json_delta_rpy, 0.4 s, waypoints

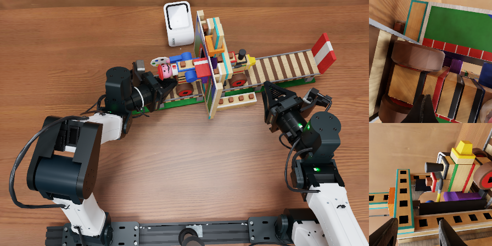R 325 -180 228, 90 40 -19, -16 -10 -98, 34. L 403 46 115, 49 -82 -31, 28 -19 94, 0. Camera 22 33 910, 31 -2 -95, -3 -100 1

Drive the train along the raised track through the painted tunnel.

{"right": {"position": {"x": 1.0, "y": -1.5, "z": -28.0}, "rotation": {"roll": 3.3, "pitch": 3.8, "yaw": 0.4}, "grip": 0.33}, "left": {"position": {"x": 11.2, "y": -6.0, "z": -2.2}, "rotation": {"roll": 0.3, "pitch": -0.2, "yaw": 1.2}}}
